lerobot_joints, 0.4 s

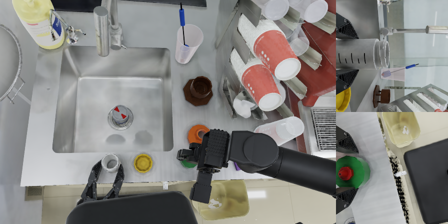R joints -54 -74 85 -139 35 -5 76, 241 -187 309, 2 2 -100, 25 97 2, 59. L joints 4 49 -81 -109 -1 -30 66, 227 63 336, 95 -31 -1, -31 -95 0, 52. Camera 147 -7 1165, 28 -13 -95, -3 -99 12
{"right_j1.pos": -54.2, "right_j2.pos": -73.6, "right_j3.pos": 84.5, "right_j4.pos": -139.5, "right_j5.pos": 34.8, "right_j6.pos": -4.9, "right_j7.pos": 75.9, "right_grip.pos": 54, "left_j1.pos": 4.2, "left_j2.pos": 48.8, "left_j3.pos": -80.8, "left_j4.pos": -108.6, "left_j5.pos": -0.9, "left_j6.pos": -29.8, "left_j7.pos": 65.7, "left_grip.pos": 48}

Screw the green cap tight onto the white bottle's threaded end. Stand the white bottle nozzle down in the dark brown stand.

{"right_j1.pos": -60.9, "right_j2.pos": -75.9, "right_j3.pos": 77.9, "right_j4.pos": -141.0, "right_j5.pos": 33.9, "right_j6.pos": -19.8, "right_j7.pos": 71.0, "right_grip.pos": 17, "left_j1.pos": -2.6, "left_j2.pos": 46.1, "left_j3.pos": -76.5, "left_j4.pos": -119.3, "left_j5.pos": 2.8, "left_j6.pos": -5.2, "left_j7.pos": 61.5, "left_grip.pos": 9}
